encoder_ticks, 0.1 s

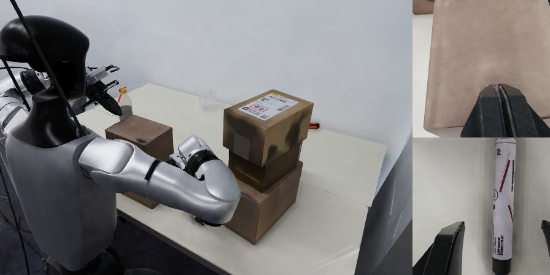R joints -32 -72 29 -41 43 71 35, 210 -145 61, 15 35 -93, 93 -38 0, 41. L joints -46 91 -17 -23 -65 22 -66, 216 88 243, 3 -85 -52, -98 7 -16, 0. Camera -273 -499 595, 73 46 -51, 53 -85 1
1686,1229,2372,1585,2540,2853,2446,41,1523,3085,1850,1783,1312,2301,1295,0

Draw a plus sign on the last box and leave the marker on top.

1705,1230,2383,1607,2526,2842,2437,40,1524,3074,1850,1780,1317,2294,1301,0
